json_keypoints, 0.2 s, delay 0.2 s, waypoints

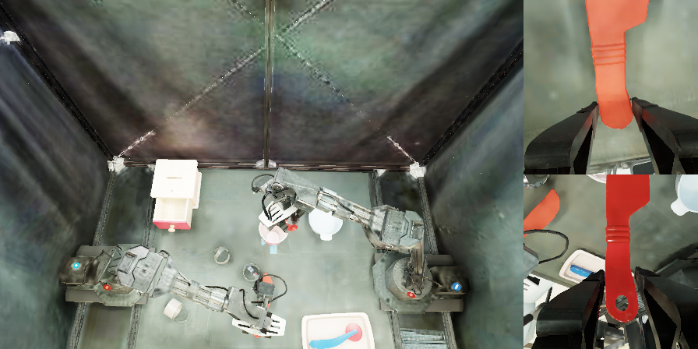R 101 -71 269, -21 -18 -96, 65 -76 0, 25. L -157 16 52, -4 1 -100, -18 -98 0, 27. Camera -220 5 1233, 45 1 -89, 2 -100 0
{"right": {"points": [126.0, -49.9, 384.3, 86.6, -54.2, 268.9, 115.9, -88.2, 268.9]}, "left": {"points": [-152.5, 15.1, 171.7, -161.6, -6.9, 51.7, -153.1, 39.9, 51.9]}}

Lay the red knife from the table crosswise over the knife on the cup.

{"right": {"points": [108.8, -53.3, 379.7, 86.4, -51.7, 260.6, 107.7, -78.8, 261.2]}, "left": {"points": [-143.2, 25.6, 211.7, -150.9, 8.7, 91.7, -144.3, 44.8, 91.8]}}
